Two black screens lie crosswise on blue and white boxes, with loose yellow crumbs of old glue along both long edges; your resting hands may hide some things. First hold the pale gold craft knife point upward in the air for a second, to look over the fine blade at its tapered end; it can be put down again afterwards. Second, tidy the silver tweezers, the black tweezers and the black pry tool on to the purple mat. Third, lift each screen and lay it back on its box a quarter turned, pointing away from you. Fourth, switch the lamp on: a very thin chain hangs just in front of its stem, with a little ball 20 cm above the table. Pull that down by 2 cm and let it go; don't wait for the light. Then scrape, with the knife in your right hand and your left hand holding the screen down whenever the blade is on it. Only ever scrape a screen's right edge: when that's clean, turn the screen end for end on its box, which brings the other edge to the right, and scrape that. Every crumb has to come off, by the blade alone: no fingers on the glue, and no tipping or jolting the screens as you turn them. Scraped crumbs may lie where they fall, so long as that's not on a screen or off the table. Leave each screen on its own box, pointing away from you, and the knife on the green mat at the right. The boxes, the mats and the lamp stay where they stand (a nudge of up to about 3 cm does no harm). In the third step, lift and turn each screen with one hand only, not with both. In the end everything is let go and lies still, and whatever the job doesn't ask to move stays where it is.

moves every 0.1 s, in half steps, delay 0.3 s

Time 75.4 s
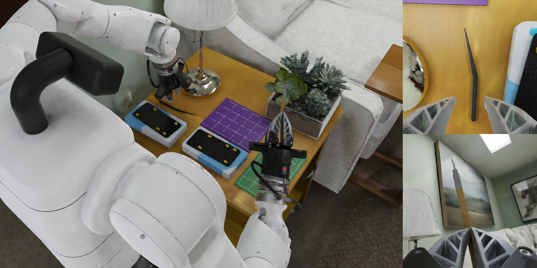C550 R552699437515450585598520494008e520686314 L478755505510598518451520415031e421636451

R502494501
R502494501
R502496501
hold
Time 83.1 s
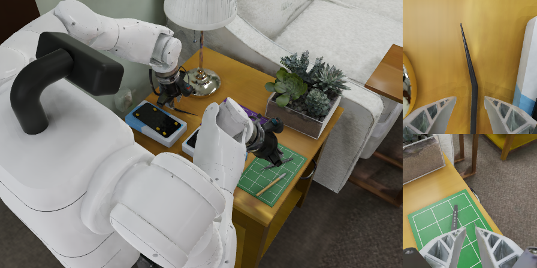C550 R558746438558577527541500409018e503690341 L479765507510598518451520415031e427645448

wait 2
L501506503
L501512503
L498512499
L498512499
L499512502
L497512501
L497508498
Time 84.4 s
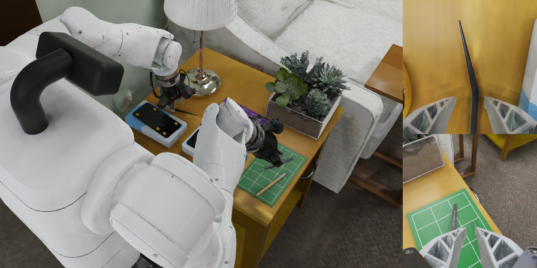C550 R558746438558577527541500409018e503690341 L479768507510598518451521416031e430648446

L498504499
L498504499
L498504499
hold
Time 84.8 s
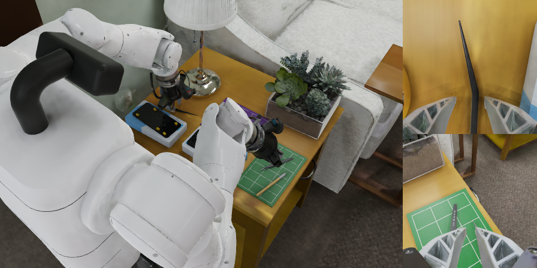C550 R558746438558577527541500409018e503690341 L479769508510598518451521416031e430649446

L499504497
L499504497
L500500500
hold
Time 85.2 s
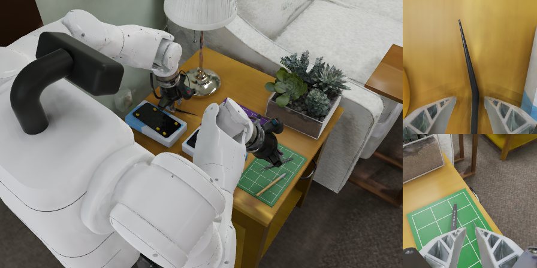C550 R558746438558577527541500409018e503690341 L479770508510598518451521415031e431649446

hold
hold
L498502499500500500469
L500504500500500500470
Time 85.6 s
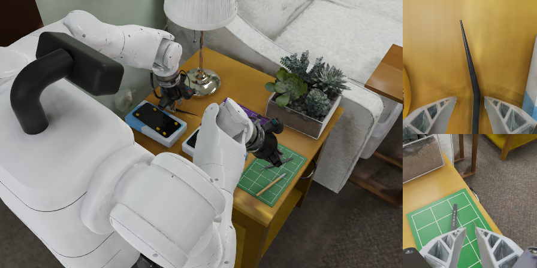C550 R558746438558577527541500409018e503690341 L479769508510598518451521416031e431649446

L500504500500500500484
L498504496500500500495
L497506493
L496506495
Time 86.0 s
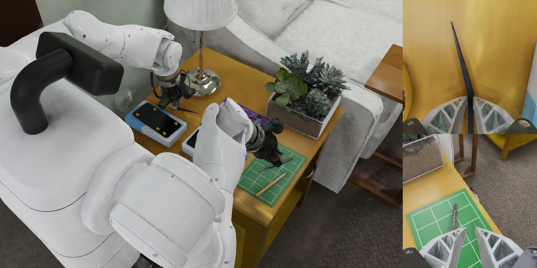C550 R558746438558577527541500409018e503690341 L480769509511598518451521415002e431649446

L496506495
L496506495
L496506495
L496506495
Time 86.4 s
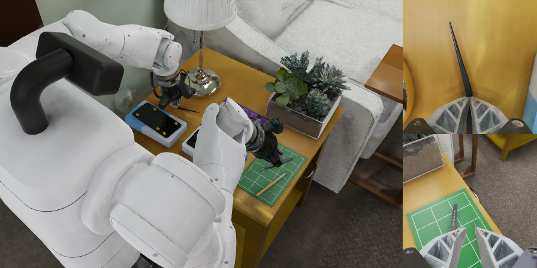C550 R558746438558577527541500409018e503690341 L480769509511598518451521415000e431649446

L496506495499500502529
L496506495499500502529
L495508492499500502521
hold
L498502496
L498502496
L498504496
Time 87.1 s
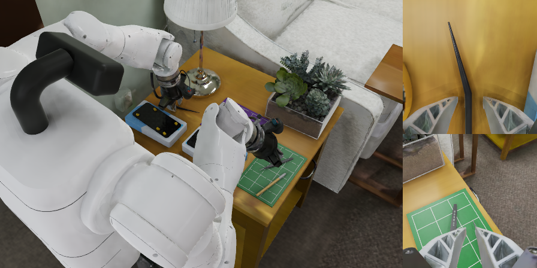C550 R558746438558577527541500409018e503690341 L479770508511598518451521415028e431650445

L493482491
L490462485497502501500
L497466498
L504480509
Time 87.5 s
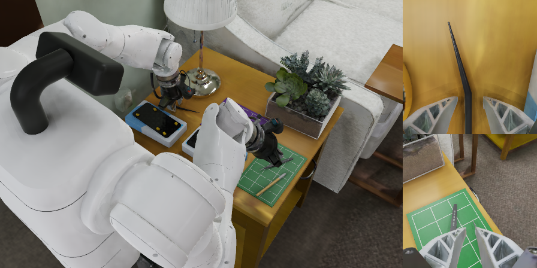C550 R558746438558577527541500409018e503690341 L479769507510598518451520415029e430648446

L501494505
L501496505
L501496505
L501496505
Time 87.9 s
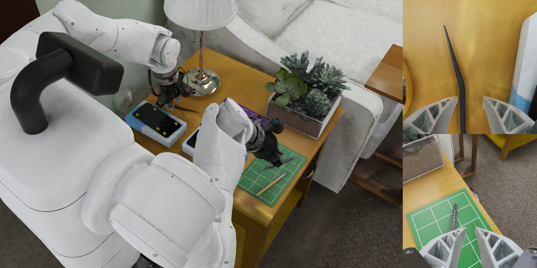C550 R558746438558577527541500409018e503690341 L478765506510598517450520415029e426644448

L502496504
L501496503
hold
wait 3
L499500506502498501500
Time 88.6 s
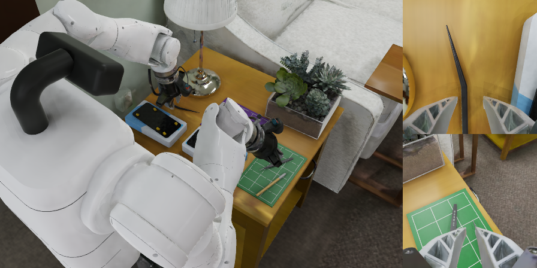C550 R558746438558577527541500409018e503690341 L478765506510598517450520416029e426644448

L499500513503494499500
L500500516503492499500
L497502512501490498500
L500502507499492497500
L501502503
hold
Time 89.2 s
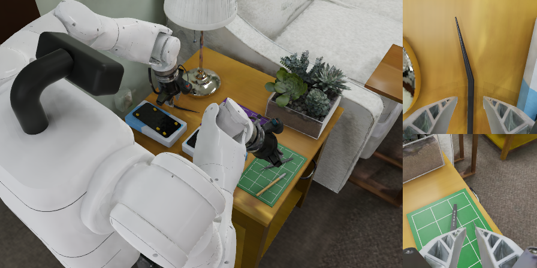C550 R558746438558577527541500409018e503690341 L478765509510598520454522414029e427645448

L502504497
L502504497
L502502497
hold
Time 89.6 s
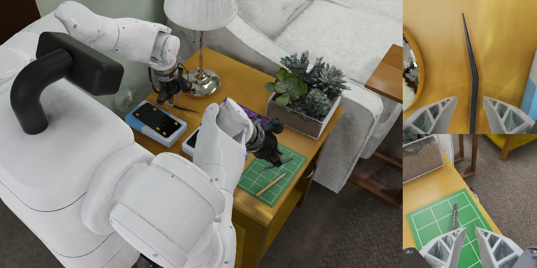C550 R558746438558577527541500409018e503690341 L478765510510597520456522413029e427645448

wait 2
L500506500500502500500
L499512502
L496512502
L495512504501502503500
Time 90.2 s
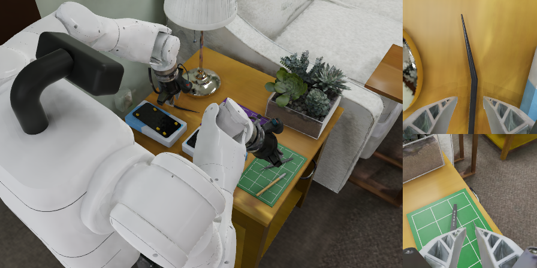C550 R558746438558577527541500409018e503690341 L478765510511598519456522413029e428646447

L497514505
L497512505
L495508501
L496504502
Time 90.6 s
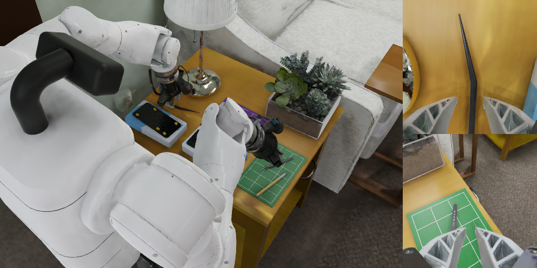C550 R558746438558577527541500409018e503690341 L478767510511598519455522413029e429648447

L496504502
L497504501
L497504501
L499504502
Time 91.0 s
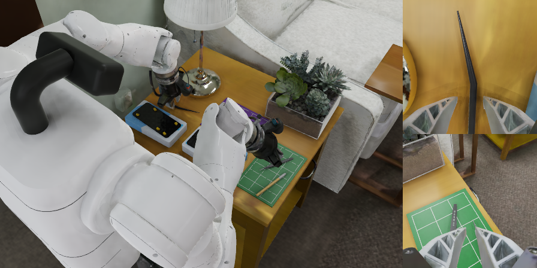C550 R558746438558577527541500409018e503690341 L478769511510598519455522414029e431650445

L498504503
L499504502
L497504501
hold
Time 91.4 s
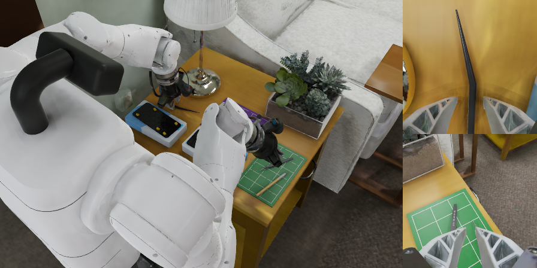C550 R558746438558577527541500409018e503690341 L478769511510598519455522414029e431650445

L498504499
L500500500
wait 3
L500502500500500500472
L500504500500500500472
L500504500500500500485
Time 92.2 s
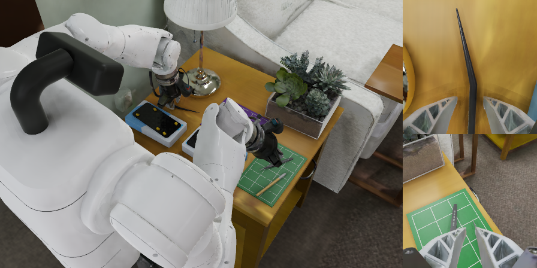C550 R558746438558577527541500409018e503690341 L478770511510598519455522414029e432651445

L498504499500500500489
L498502499500500500489
L498502499500500500489
L498502499
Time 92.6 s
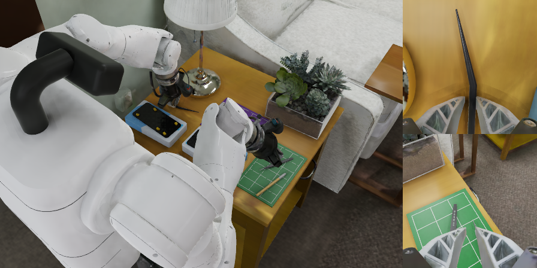C550 R558746438558577527541500409018e503690341 L478770511510598520455522414012e432650445

L498502499
L498502499
L498502499
L521484489508496498490
L545464480516494493490
L567462470512498491490
L573472471511498493490
L573480471510498494490
L551488477505498496490
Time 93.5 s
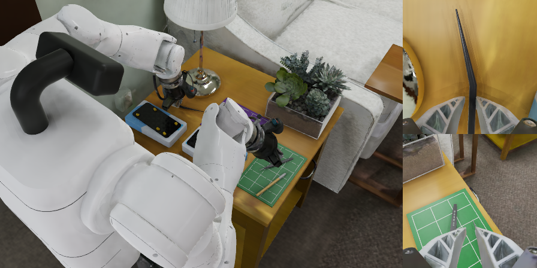C550 R558746438558577527541500409018e503690341 L485765508512595528458530414012e429646447

L549492480505498496490
L558492481509496496490
L573496467509498496490
L550500474
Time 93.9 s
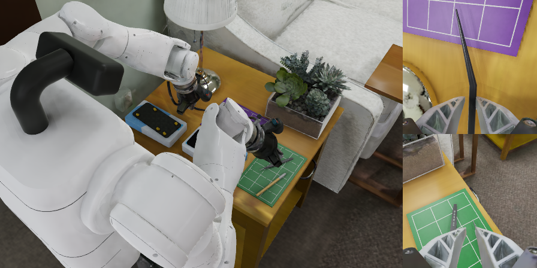C550 R558746438558577527541500409018e503690341 L495763504514594533461535415012e431645447

L546504478505498496490
L548504486509496496490e527528479
L555508474508498495500
L545508475505496496500
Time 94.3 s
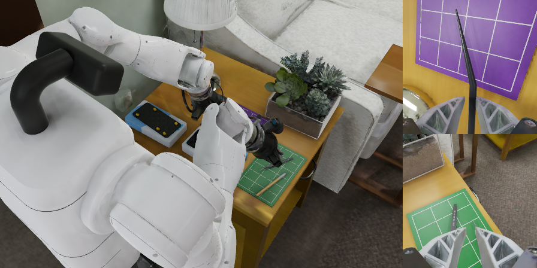C550 R558746438558577527541500409018e503690341 L507762499515591539464542417000e438648444

L523506488
L500500500
L500500500
hold
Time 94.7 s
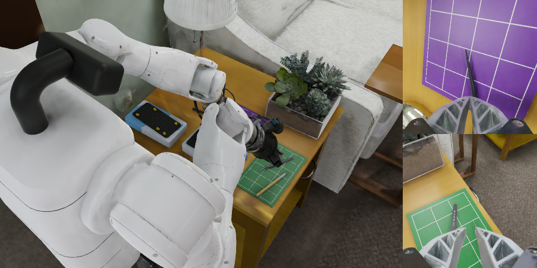C550 R558746438558577527541500409018e503690341 L516763495517589542465545418000e442652440

L507500497
L498500503
L497500505
L497500505
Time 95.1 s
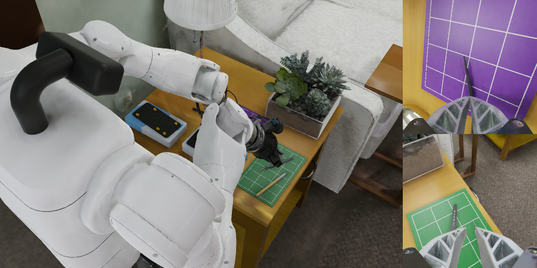C550 R558746438558577527541500409018e503690341 L517763494517589542466546418000e443652440

hold
hold
hold
L480496509490498497522
L461492519481496496522
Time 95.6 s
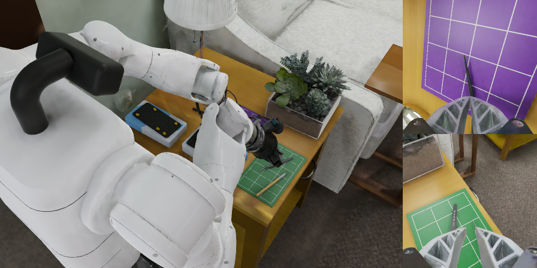C550 R558746438558577527541500409018e503690341 L516763494517589542466546418000e442652441

L445490537482494494516
L451494536487494495500
L454500526489496498500
L471498518494498499500
L475500518494498499500
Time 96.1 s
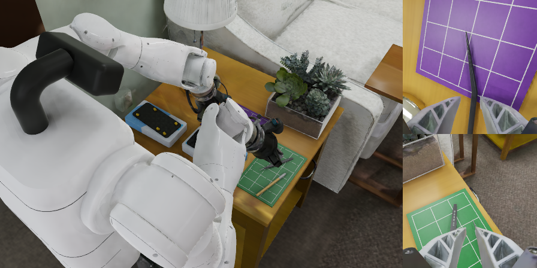C550 R558746438558577527541500409018e503690341 L507763498519593532470536412022e436650444

L479504516492498498500
L479504516494496499500
L480506509494496499500
L486506508494498499500
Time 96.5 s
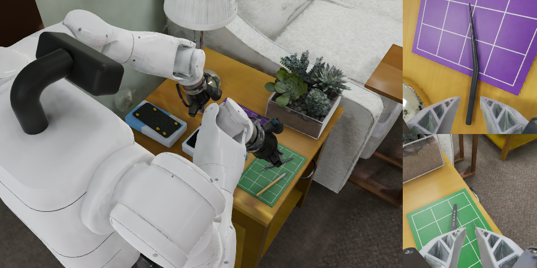C550 R558746438558577527541500409018e503690341 L502763502520594527472532409022e433649445

L486504508494498499500
L489504507
L490506506496500500500
L491504504
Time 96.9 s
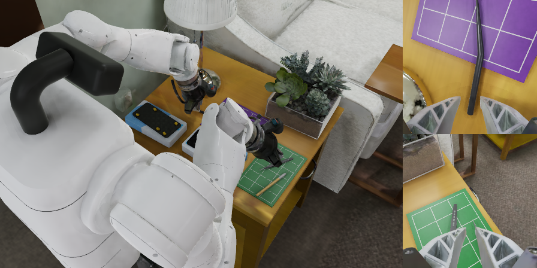C550 R558746438558577527541500409018e503690341 L499764503520595524474528408022e433650445

L496502502
hold
hold
hold
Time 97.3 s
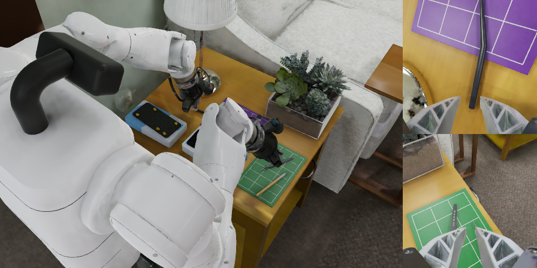C550 R558746438558577527541500409018e503690341 L497765505520596522475526407022e433650445

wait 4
L500504500
L502510501
L502514501
L502514501500502500500
L502514501
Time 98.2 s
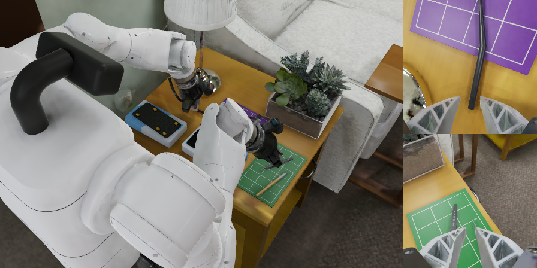C550 R558746438558577527541500409018e503690341 L497765505520596521474526407022e434651444

L501514503
L500510500
L497506501
L499504502
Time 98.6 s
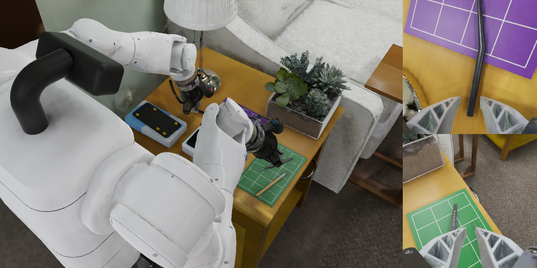C550 R558746438558577527541500409018e503690341 L498768505521596521474526407022e437653442

L499504502
L500504500
L499504502
L500500500
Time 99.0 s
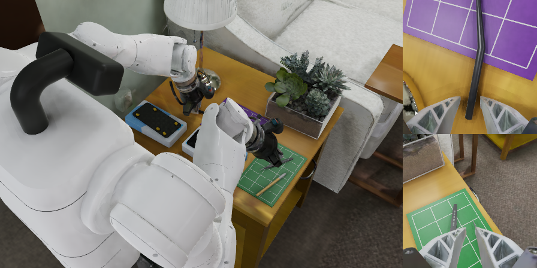C550 R558746438558577527541500409018e503690341 L498769505520596521474526407022e438654441

L500500500
L500498500
hold
L499500502500500500478
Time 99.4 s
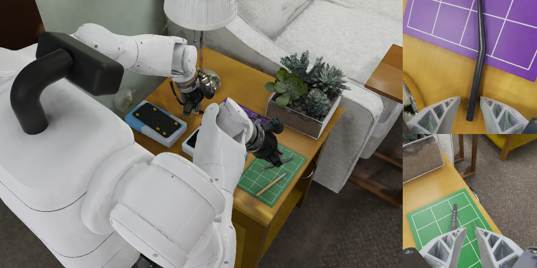C550 R558746438558577527541500409018e503690341 L498770505520596521474526407022e439655441

L499502502500500500478
L499502502500500500491
L500502500500500500492
L498502499500500500492
hold
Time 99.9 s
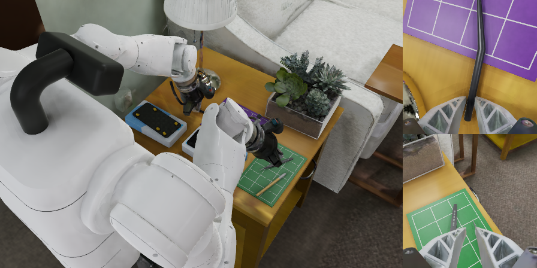C550 R558746438558577527541500409018e503690341 L498770505521596521474526407010e439655440

hold
hold
hold
L515486490504500498492
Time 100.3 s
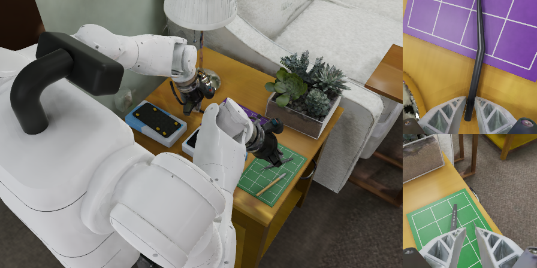C550 R558746438558577527541500409018e503690341 L498770505521596521474526407010e438655441

L529472482508498498492
L549470473508500495492
L555478474506500494492
L544488477505500496492
L536490482
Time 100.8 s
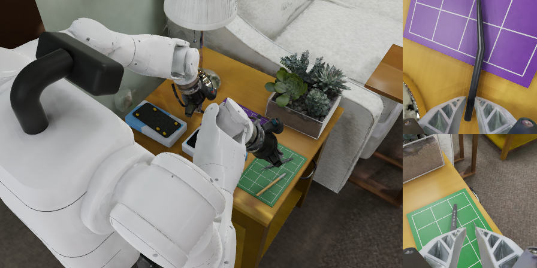C550 R558746438558577527541500409018e503690341 L502767502521594526475531408010e436652443

L526492488502500497492
L522498494505498496492
L517504494
L516508489
